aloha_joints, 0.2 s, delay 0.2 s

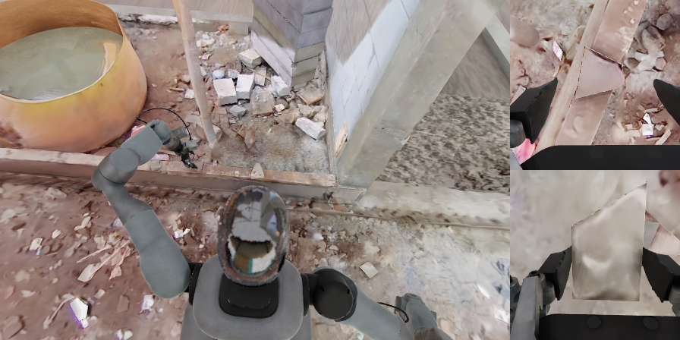R joints -111 28 32 68 152 4 30, 0 -747 113, -8 -34 -94, -97 25 -1, 63. L joints -49 -49 118 -58 -70 7 55, 606 343 408, 14 -35 -93, -93 -38 0, 91. Camera -102 -3 1540, 52 3 -85, 9 -100 2
[-0.851, -0.849, 2.059, -1.007, -1.228, 0.114, 0.958, 0.98, -1.930, 0.494, 0.556, 1.183, 2.650, 0.063, 0.530, 0.68]

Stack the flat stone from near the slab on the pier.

[-0.851, -0.849, 2.059, -1.007, -1.228, 0.114, 0.958, 0.98, -2.053, 0.554, 0.676, 1.209, 2.589, 0.021, 0.510, 0.24]
